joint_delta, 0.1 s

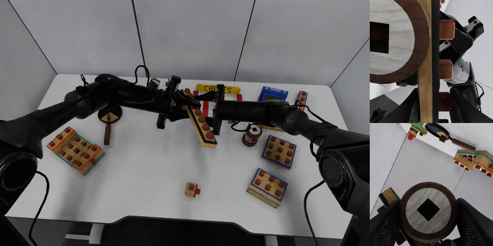R joints 13 120 -77 94 59 24, 426 -9 176, 22 93 -28, -88 7 -47, 51. L joints -18 108 -79 -78 58 -5, 379 -4 234, 13 -91 -38, 44 -30 85, 27. Camera 20 -8 695, 56 4 -83, 7 -100 0

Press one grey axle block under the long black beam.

R497500498493502500459 L500502497497499501473
